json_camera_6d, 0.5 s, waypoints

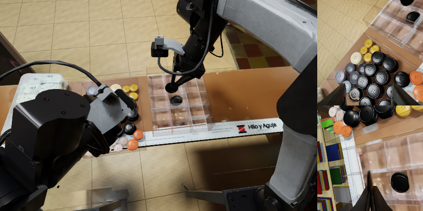R 44 -61 500, -42 68 60, 3 -66 75, 4. L -112 11 401, 22 -38 90, 69 71 13, 47. Camera 558, 5 -42 -91
{"right": {"position": [0.044, -0.061, 0.500], "rotation": [-0.909, -0.330, -0.255, 0.026, -0.655, 0.755], "gripper": 0.004}, "left": {"position": [-0.112, 0.011, 0.401], "rotation": [0.689, -0.594, -0.416, 0.692, 0.709, 0.134], "gripper": 0.047}}

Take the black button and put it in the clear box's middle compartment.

{"right": {"position": [0.065, -0.052, 0.547], "rotation": [-0.976, -0.007, -0.220, -0.130, -0.787, 0.603], "gripper": 0.000}, "left": {"position": [-0.138, 0.010, 0.376], "rotation": [0.689, -0.585, -0.428, 0.687, 0.715, 0.128], "gripper": 0.047}}
